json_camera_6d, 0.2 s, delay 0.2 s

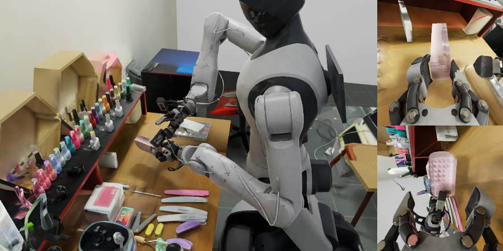R -123 23 1245, -75 64 -20, 25 55 80, 100. L -135 95 1198, -77 -11 63, 51 -71 48, 33. Camera 890, 0 -81 -58
{"right": {"position": [-0.123, 0.023, 1.245], "rotation": [-0.616, -0.544, 0.570, 0.254, 0.547, 0.797], "gripper": 0.100}, "left": {"position": [-0.135, 0.095, 1.198], "rotation": [-0.396, -0.691, -0.605, 0.506, -0.714, 0.484], "gripper": 0.033}}

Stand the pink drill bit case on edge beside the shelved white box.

{"right": {"position": [-0.088, -0.006, 1.278], "rotation": [-0.643, -0.570, 0.512, 0.359, 0.366, 0.859], "gripper": 0.110}, "left": {"position": [-0.155, 0.103, 1.228], "rotation": [-0.331, -0.744, -0.581, 0.373, -0.668, 0.644], "gripper": 0.000}}
